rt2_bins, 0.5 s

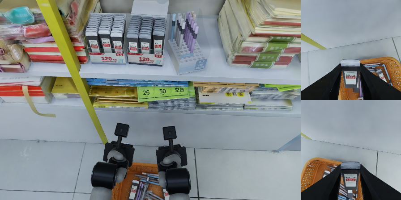R 561 -78 323, 63 11 -77, 18 -98 1, 32. L 562 84 323, 61 -12 -78, -17 -98 1, 32. Base. Camera 275 -25 1078, 56 2 -83, 4 -100 0

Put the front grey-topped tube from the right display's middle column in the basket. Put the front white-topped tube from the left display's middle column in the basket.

0 103 136 83 123 163 128 182 102 124 82 134 163 127 182 128 128 128
